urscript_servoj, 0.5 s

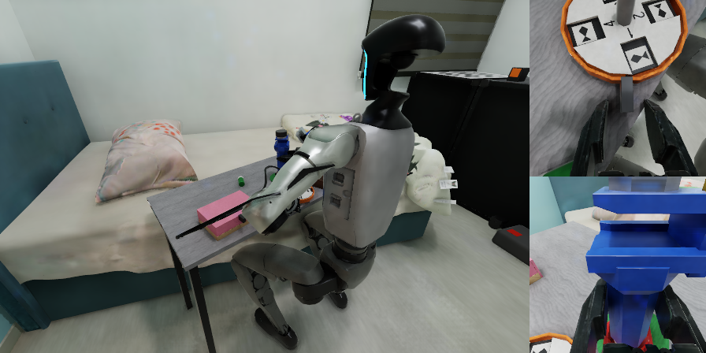R joints -21 -37 21 -7 34 15 16, 352 -29 192, 72 69 -10, 69 -72 -3, 40. L joints -3 57 -46 -35 -34 25 0, 175 67 101, 42 -59 -69, -83 -56 -2, 36. Camera -272 501 563, 70 -51 -49, -59 -81 0
servoj([-0.3699, -0.6527, 0.3729, -0.1264, 0.5888, 0.2645, 0.2851]) # right
rq_move(127) # right
servoj([-0.0483, 0.9878, -0.8052, -0.6096, -0.5994, 0.4328, -0.0068]) # left
rq_move(141) # left

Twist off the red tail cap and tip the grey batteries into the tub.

servoj([-0.4176, -0.6258, 0.2978, -0.1055, 0.7317, 0.3167, 0.3057]) # right
rq_move(255) # right
servoj([-0.0304, 1.0962, -0.7206, -0.7650, -0.6845, 0.4733, 0.0145]) # left
rq_move(13) # left
